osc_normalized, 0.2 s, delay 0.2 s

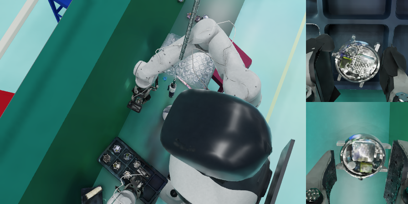R 374 -164 51, 1 37 -93, 100 -4 0, 41. L 196 217 55, -9 -36 -93, -97 24 0, 35. Camera 176 90 1372, 10 -21 -97, -91 -43 0

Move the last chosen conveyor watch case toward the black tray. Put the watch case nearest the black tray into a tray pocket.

[-0.001, -0.001, -0.030, 0.000, 0.000, 0.000, 0.58, 0.005, 0.003, -0.030, 0.000, 0.000, 0.000, 0.60]
